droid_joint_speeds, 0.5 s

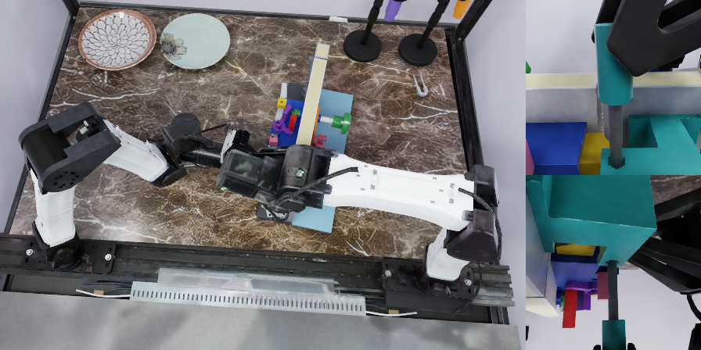R joints 83 103 97 -67 43 -113, 183 -39 228, 70 8 -71, -10 99 2, 12. L joints -50 116 45 68 49 1, 192 -29 146, -16 -99 -2, -99 16 1, 15. Camera -156 -26 926, 39 1 -92, 6 -100 2

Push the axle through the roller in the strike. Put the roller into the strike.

[0.00, -0.03, -0.19, 0.20, -0.01, 0.00, 1.00, 0.04, -0.01, -0.04, 0.06, 0.04, -0.02, 0.68]
